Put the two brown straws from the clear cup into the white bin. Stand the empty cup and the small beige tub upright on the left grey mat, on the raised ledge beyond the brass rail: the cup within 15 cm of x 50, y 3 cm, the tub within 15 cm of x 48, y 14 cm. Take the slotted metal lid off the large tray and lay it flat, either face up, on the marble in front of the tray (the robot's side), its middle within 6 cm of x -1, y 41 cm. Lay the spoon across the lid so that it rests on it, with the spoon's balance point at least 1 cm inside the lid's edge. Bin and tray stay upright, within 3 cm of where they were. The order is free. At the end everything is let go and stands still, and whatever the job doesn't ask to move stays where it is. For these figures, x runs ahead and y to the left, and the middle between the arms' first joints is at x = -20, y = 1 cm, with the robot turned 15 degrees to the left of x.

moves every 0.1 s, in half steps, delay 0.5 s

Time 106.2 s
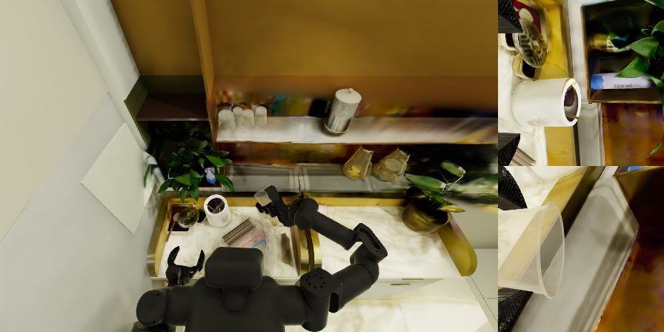C552 R524762401469557576588487545083e612717307 L434771339512524596599503487105e420722199

R537498532515512508490
R542486543522514513490
R534494531515510508490
R533500533515510508490e491532492
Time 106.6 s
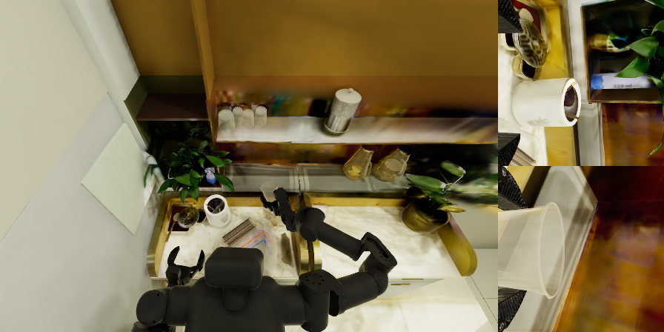C552 R531753407473538588593488534083e615717300 L434771339512524596599503487105e420722199

R538486546522512513490e483542496
R535496536515512511490
R535502541511508507490
R536502556514508507490
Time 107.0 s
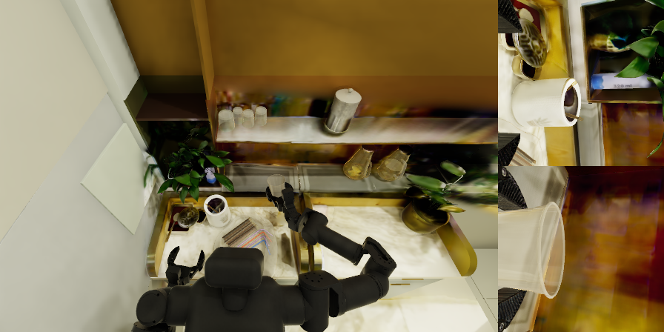C552 R539750415478523595597491524083e615721297 L434771339512524596599503487105e420722199

R543504558512510505490
R536510559509506505490
R534510563509506505490
R534510560507506505490
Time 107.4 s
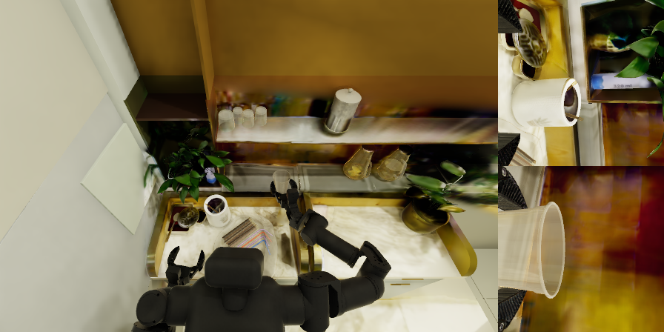C552 R544748422482511598598495518083e613726298 L434771339512524596599503487105e420722199

R523506543505504503490
R517506536e475524513
R506510532
R507514528501502502490
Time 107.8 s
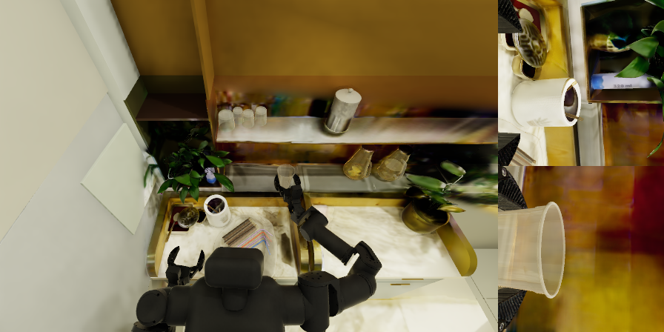C552 R552751436487503599599498513083e607732302 L434771339512524596599503487105e420722199

R506512523
R504506520
R503504516
R502504514501502502490
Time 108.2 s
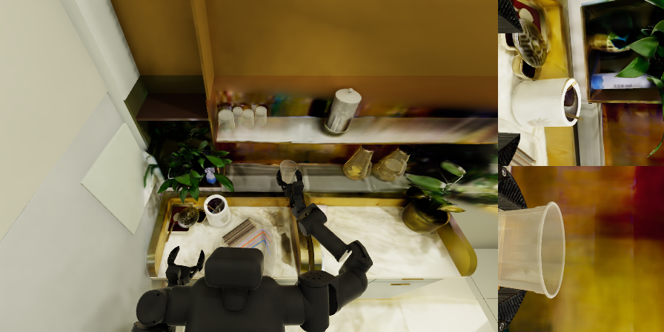C552 R555753443488500599599499512083e602736305 L434771339512524596599503487105e420722199

R501502510
R499504508
R501504510
R499504508
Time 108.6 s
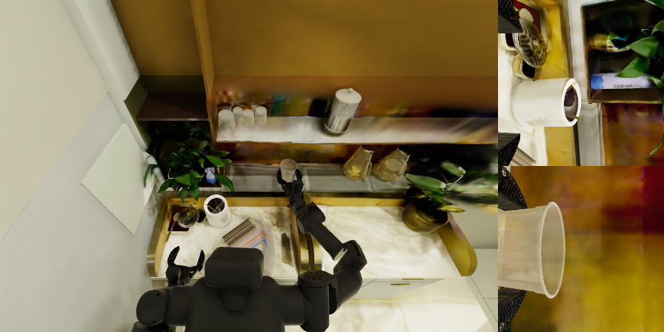C552 R555754446489500599599499511083e599738307 L434771339512524596599503487105e420722199

R499502506
hold
hold
hold
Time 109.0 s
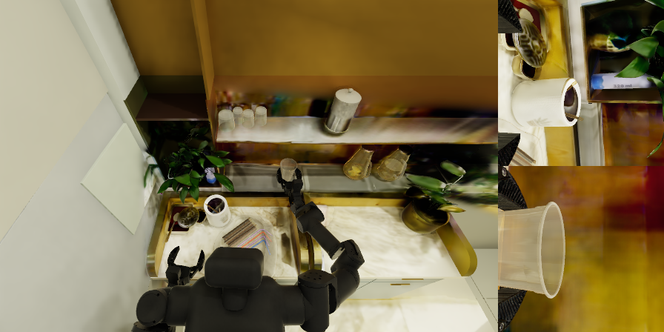C552 R556756448490500599599499510083e598739308 L434771339512524596599503487105e420722199

hold
hold
hold
R499498498500500500523
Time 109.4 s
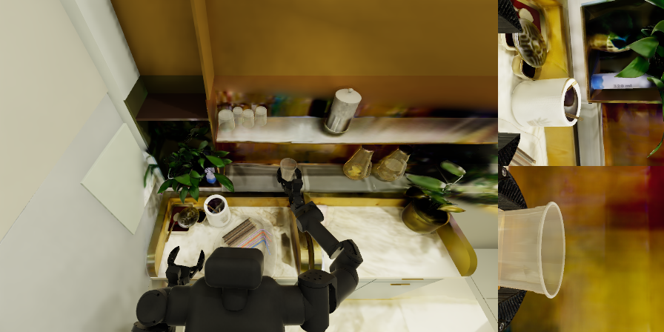C552 R556756449490499599599499510083e597739308 L434771339512524596599503487105e420722199

R499498498500500500523
R500500500500500500520
R503500500500500500510
R504496483
R504490468
R508488447
R510482434
